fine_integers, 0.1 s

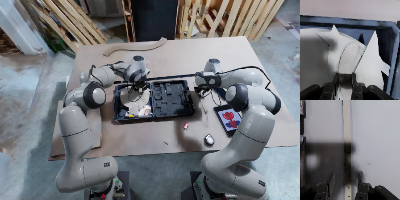R 664 -362 35, -1 1 -100, 16 -99 -1, 43. L 666 125 64, -1 1 -100, 19 -98 -2, 26. Camera -127 21 1122, 56 2 -83, 1 -100 -2
66384,-36180,3539,-31222,-2488,178,4314,66569,12468,6387,-31120,-2933,160,2644

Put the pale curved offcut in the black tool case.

66666,-36335,3775,-31296,-2404,116,4311,66621,12175,6077,-31238,-2915,179,26
